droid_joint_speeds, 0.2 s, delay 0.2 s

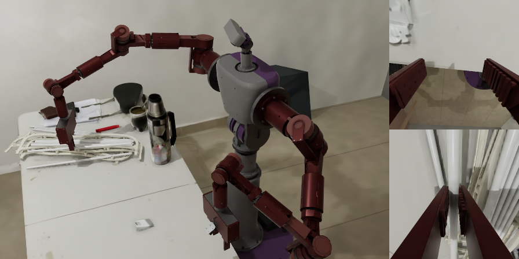R joints 11 71 -36 -35 124 77 36, 680 -426 83, -5 2 -100, -43 -90 0, 9. L joints 32 45 -46 -118 -78 117 -61, 367 405 129, -7 -2 -100, 0 -100 2, 66. Base. Head -20 54. Camera 915 1260 1279, -38 -73 -56, -89 46 0

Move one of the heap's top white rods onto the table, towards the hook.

[0.00, 0.00, 0.00, -0.01, 0.00, 0.00, 0.00, 1.00, 0.00, 0.00, 0.00, 0.00, 0.00, 0.00, 0.00, 0.28, 0.000, 0.000, 0.00, 0.00, 0.00]
